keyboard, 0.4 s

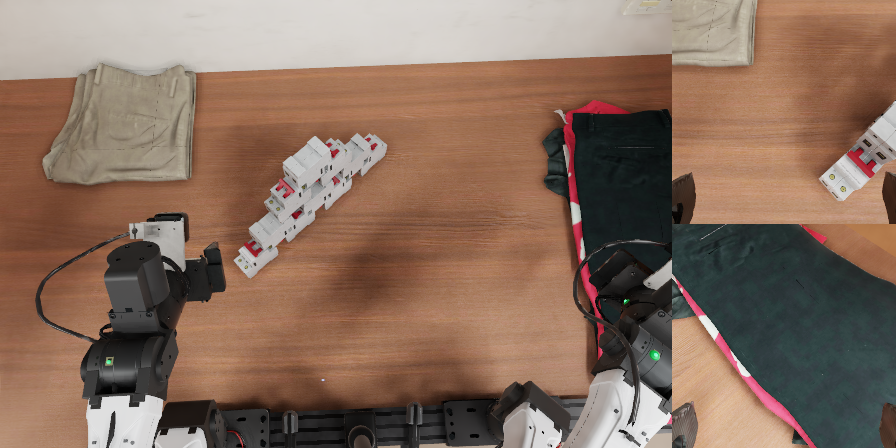R 453 703 182, 52 65 56, 74 -1 -67, 89. L -238 702 229, -4 65 76, 100 0 5, 89. Camera 904, -1 93 36, 100 1 0

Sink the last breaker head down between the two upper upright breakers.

esc
